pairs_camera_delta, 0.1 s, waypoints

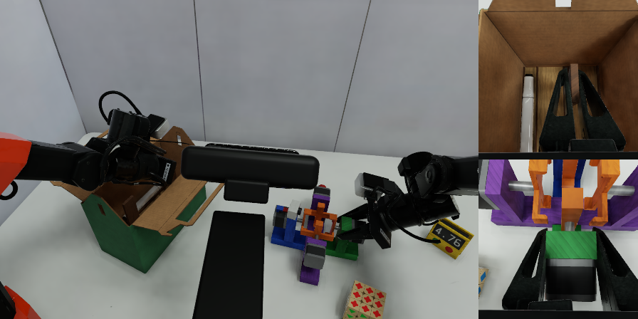R 218 139 646, -75 37 55, 24 -63 74, 36. L -159 19 719, 35 3 93, 89 28 -35, 5. Camera 593, 0 -78 -63

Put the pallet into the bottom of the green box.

R: position x=-1 y=+5 z=+0 rotation rx=-1.1 ry=+0.4 rz=-0.3 grip=-36 | L: position x=-32 y=+0 z=+0 rotation rx=-0.4 ry=-4.1 rz=-2.7 grip=-5
